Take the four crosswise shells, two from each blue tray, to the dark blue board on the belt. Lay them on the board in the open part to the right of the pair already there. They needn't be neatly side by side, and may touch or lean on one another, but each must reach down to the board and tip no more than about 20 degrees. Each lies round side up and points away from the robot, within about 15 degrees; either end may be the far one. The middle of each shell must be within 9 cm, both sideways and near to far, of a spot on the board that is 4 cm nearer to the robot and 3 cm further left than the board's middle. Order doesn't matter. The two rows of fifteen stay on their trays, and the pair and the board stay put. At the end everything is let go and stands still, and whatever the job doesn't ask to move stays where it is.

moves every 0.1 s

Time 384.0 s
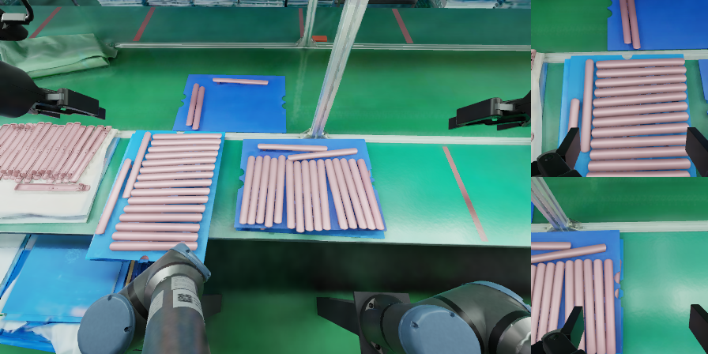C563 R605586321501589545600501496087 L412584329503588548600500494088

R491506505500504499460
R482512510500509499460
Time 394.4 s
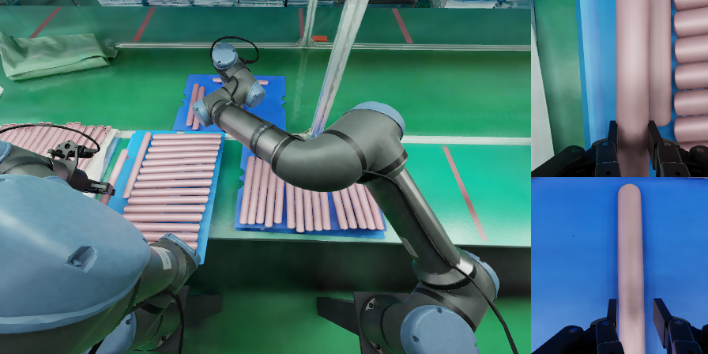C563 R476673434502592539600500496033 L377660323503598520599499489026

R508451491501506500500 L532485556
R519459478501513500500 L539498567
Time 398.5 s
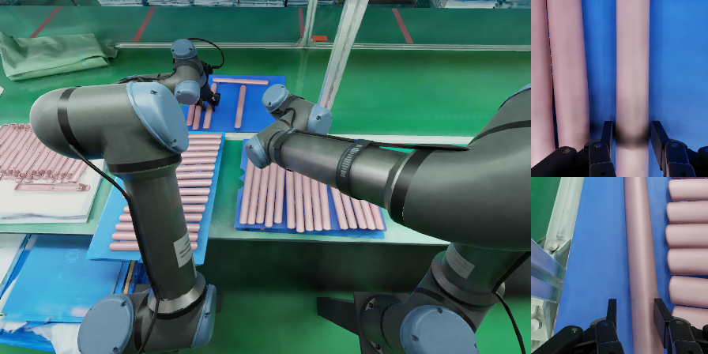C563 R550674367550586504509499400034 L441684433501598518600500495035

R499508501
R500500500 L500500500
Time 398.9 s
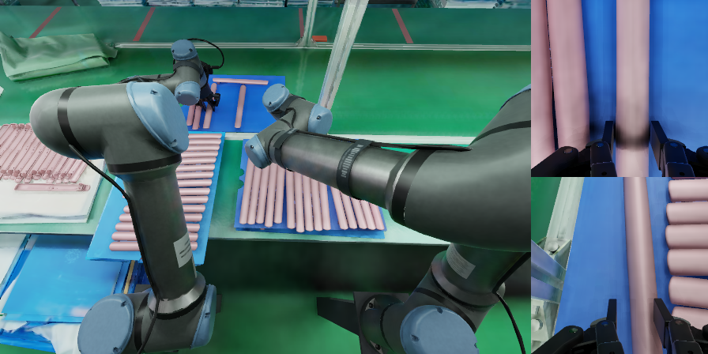C563 R550674366550586504509499400033 L441684433501598519600500495034

hold
hold
hold
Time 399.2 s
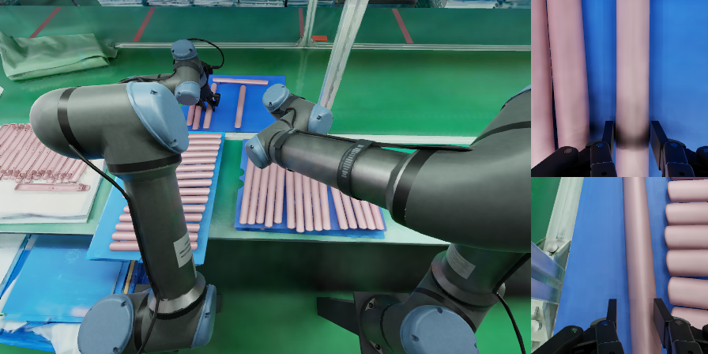C563 R550673366550586504509499400033 L441684433501598519600500495034

R500499499500500500466
R500499498500499500466
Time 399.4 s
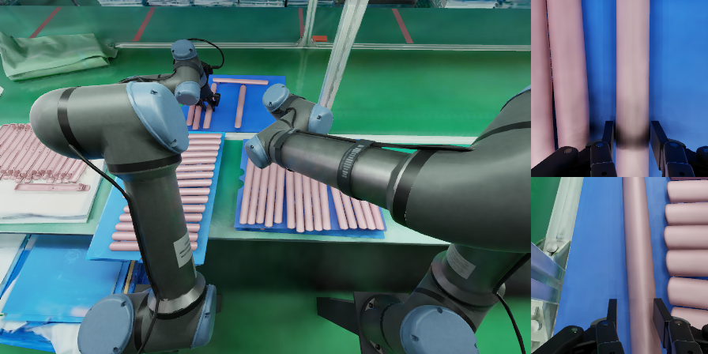C563 R550673366550586504509499400025 L441684433501598519600500495034

R500499497500499500467
R500499498500499500483
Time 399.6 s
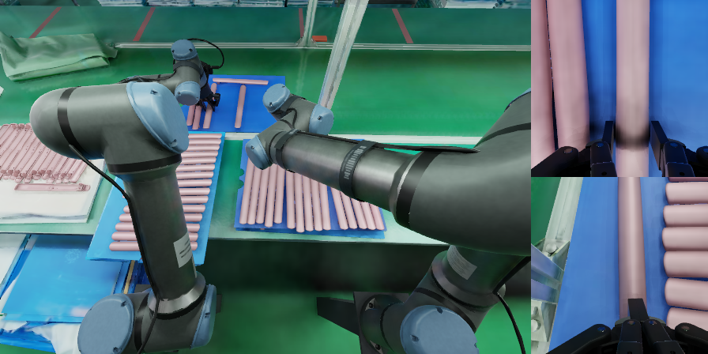C563 R550673366550586504509500400000 L441684433501598519600500495034

R500499496
R500500496
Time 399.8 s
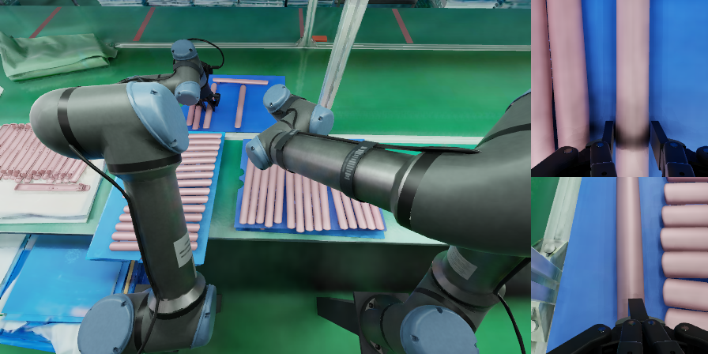C563 R550673365550586504509499400000 L441684433501598519600500495034

R499500496500499500500
R500501498
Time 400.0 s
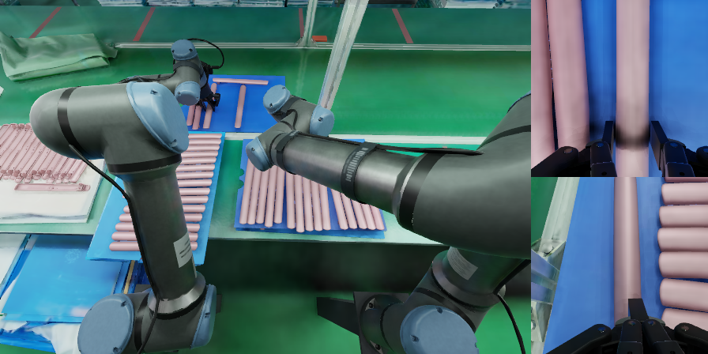C563 R550673364550586504510499400000 L441684433501598519600500495034

R499500498
R499501500
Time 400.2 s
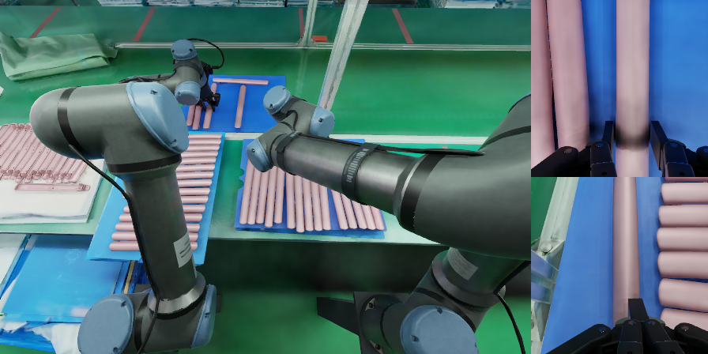C563 R550673364550586504510499401000 L441684433501598519600500495034

R499502500
R500503500
R500504500
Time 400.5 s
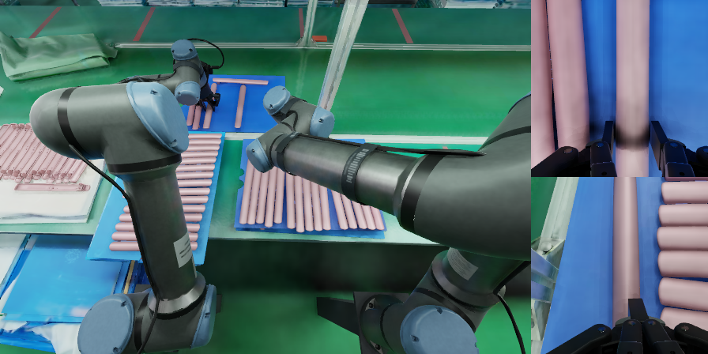C563 R550673364550586505510500401000 L441684433501598519600500495034

R500504500
R500503501
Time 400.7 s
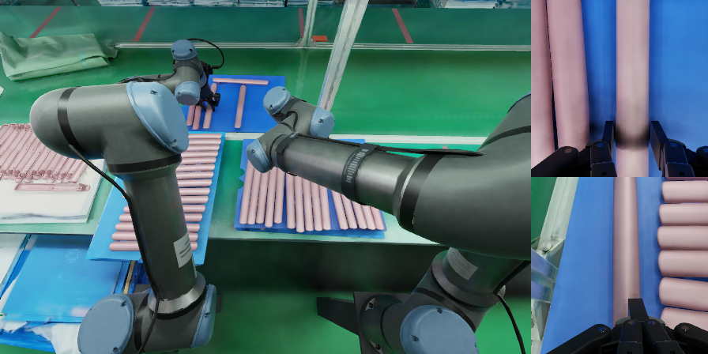C563 R550673364550586505510499401000 L441684433501598519600500495034

R500500500
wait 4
R500497501500500500514
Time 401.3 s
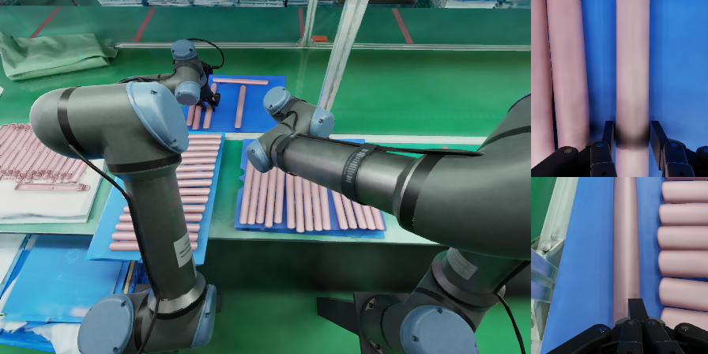C563 R550673364550586505510499401000 L441684433501598519600500495034

R500494502500500500513
R499494506500501500538
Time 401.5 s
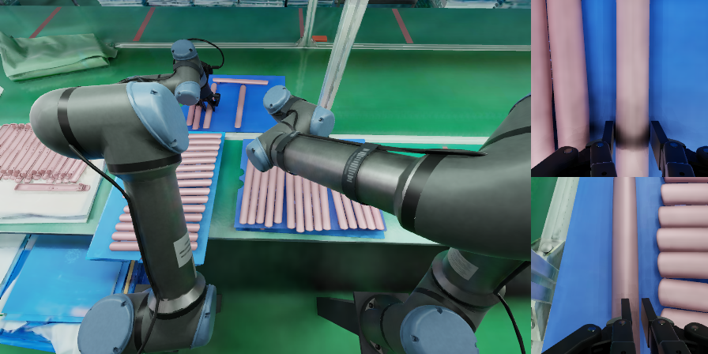C563 R550672364550586504510499401013 L441684433501598519600500495034

R499495510501501500526
R499498508501501500525
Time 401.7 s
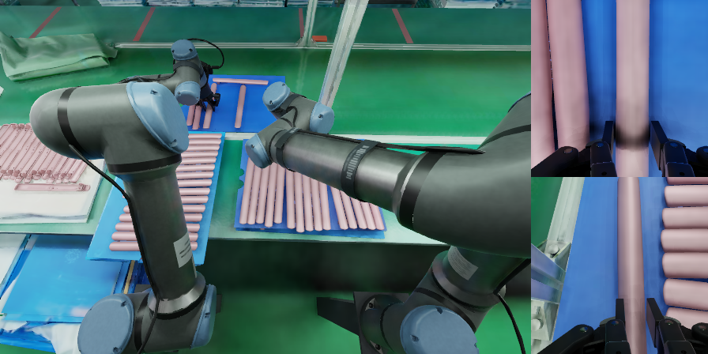C563 R550671366550586504509500400028 L441684433501598519600500495034

R500500504500500500517
hold
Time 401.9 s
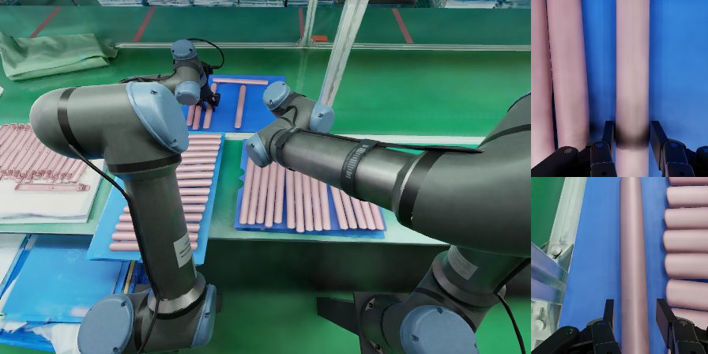C563 R550671366550586505509500400038 L441684433501598519600500495034

hold
hold
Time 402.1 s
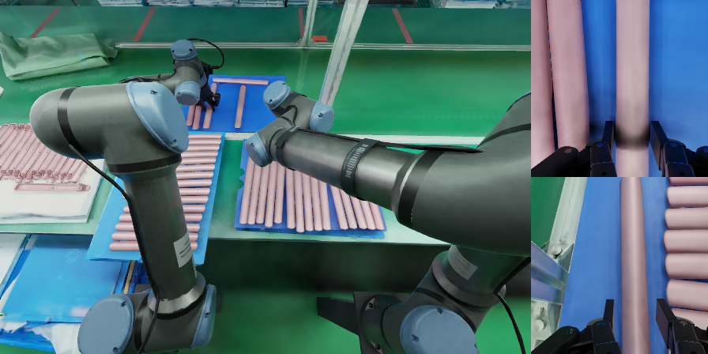C563 R550671367550586504509500400038 L441684433501598519600500495034

hold
R500503500
R500504500
R500505501500501500500
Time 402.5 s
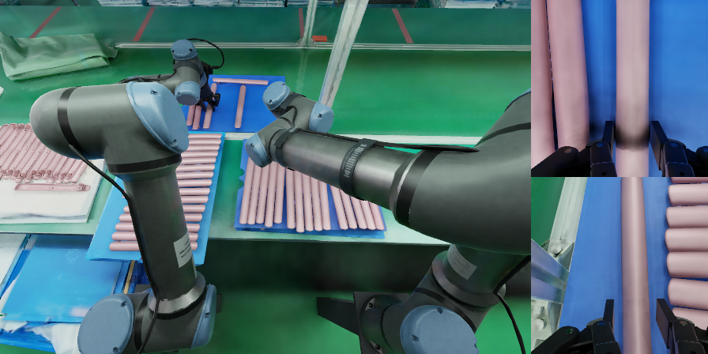C563 R550672367550587504509500400038 L441684433501598519600500495034

R500506500
R500504500
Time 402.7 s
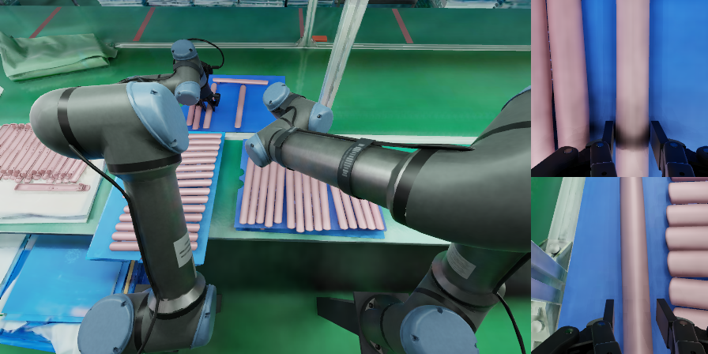C563 R550673367550586504508500400038 L441684433501598519600500495034

R499503500
R500504500
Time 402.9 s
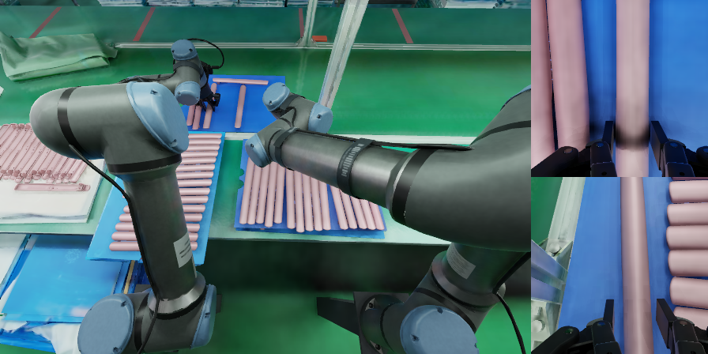C563 R550673367550586504508500400038 L441684433501598519600500495034

R500505500
R500504499
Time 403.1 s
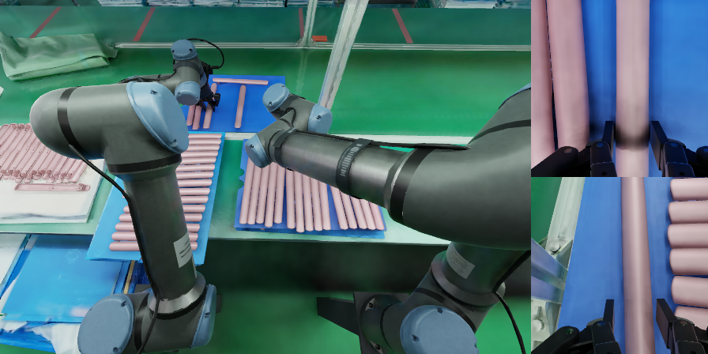C563 R550674367550587504508500400038 L441684433501598519600500495034

R500503499
R500503499
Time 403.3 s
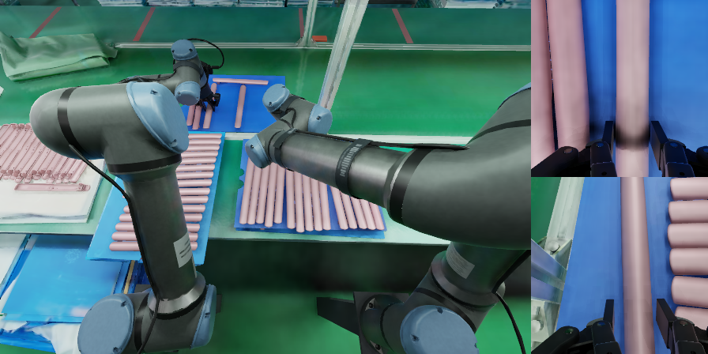C563 R550674367550587504508500400038 L441684433501598519600500495034

R500504499
R500503499
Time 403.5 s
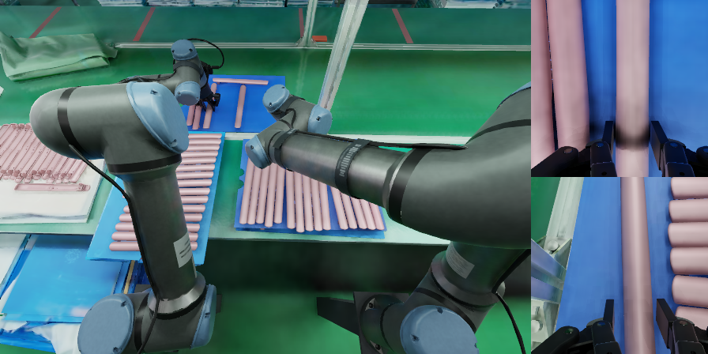C563 R550675367550587504508500400038 L441684433501598519600500495034

R500503499
R500503500
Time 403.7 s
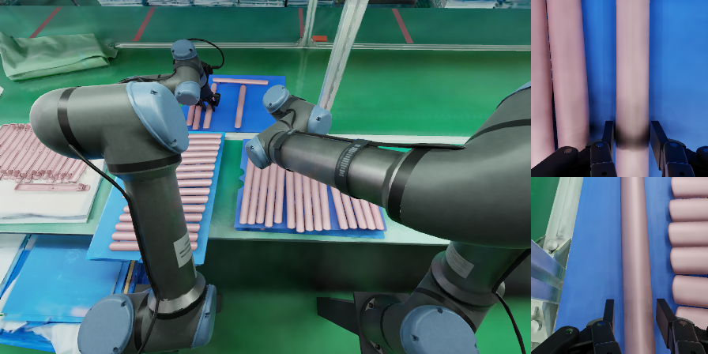C563 R550675367550587504508500400038 L441684433501598519600500495034

R500504500
R500504499
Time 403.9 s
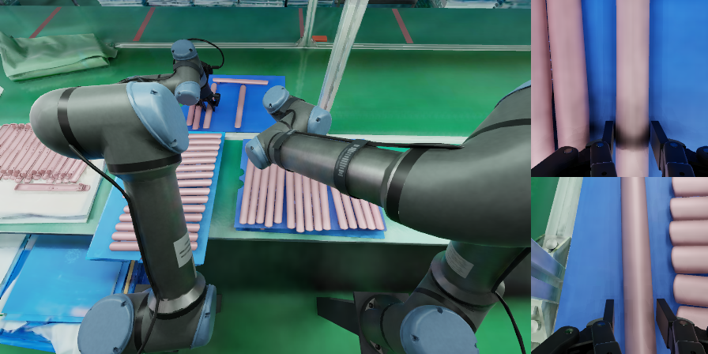C563 R550676367550587504508500400038 L441684433501598519600500495034

R500504499
R500503499
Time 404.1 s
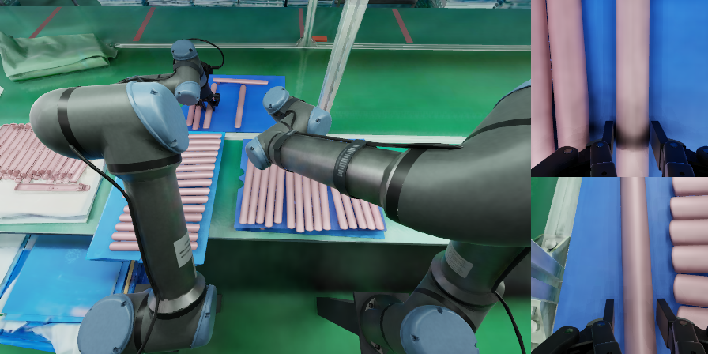C563 R550676367550587504508500400038 L441684433501598519600500495034

R500503500
R500502499500500500462
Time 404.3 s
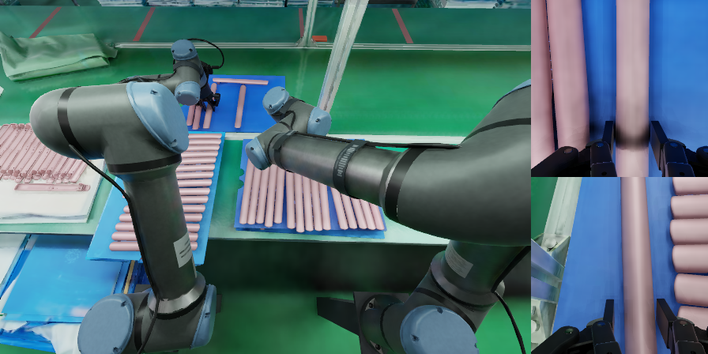C563 R550676367550587504508500400038 L441684433501598519600500495034

R500502499500500500462
R500501499500500500462
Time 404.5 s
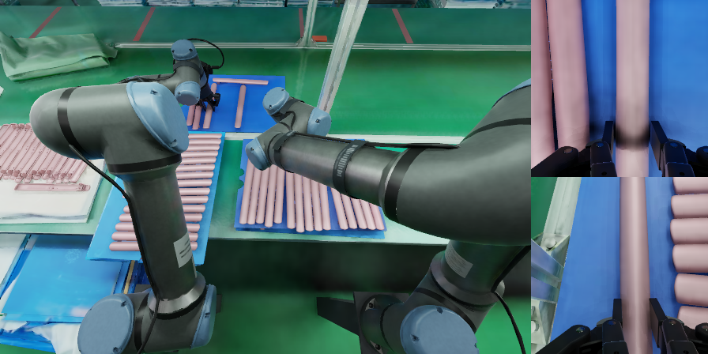C563 R550677367550587504508500400025 L441684433501598519600500495034

R500500499500500500475
R500500500500500500475
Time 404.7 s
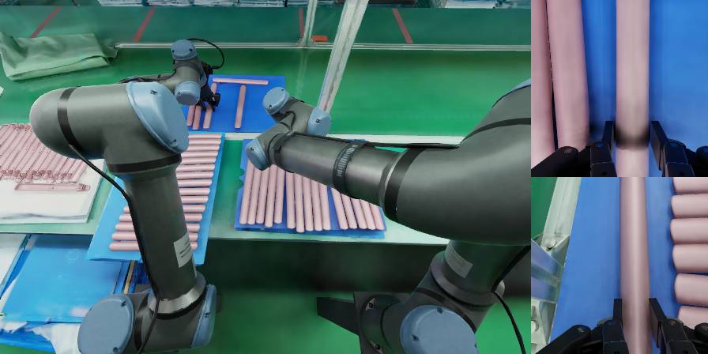C563 R550677367550587504508500400025 L441684433501598519600500495034

R500500499500500500475
L500493500
L500485500
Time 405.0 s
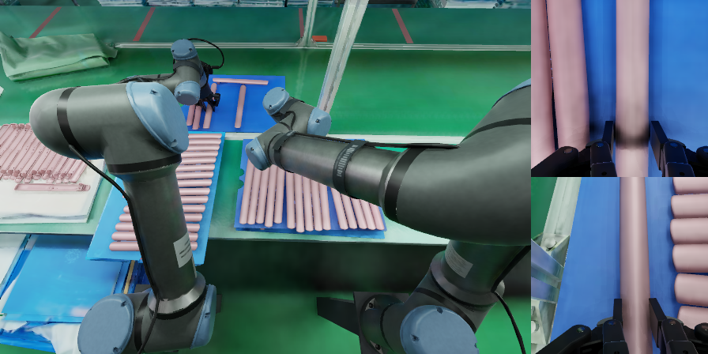C563 R550677367550587504508500400025 L441683432501598518600500495034

L500470501
L500458502
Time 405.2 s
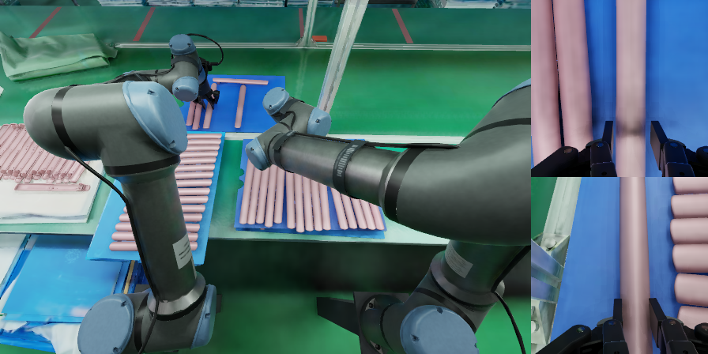C563 R550677367550587504508500400025 L441678432501598518600500495034

R500489499 L496451498
R500478499 L493450493
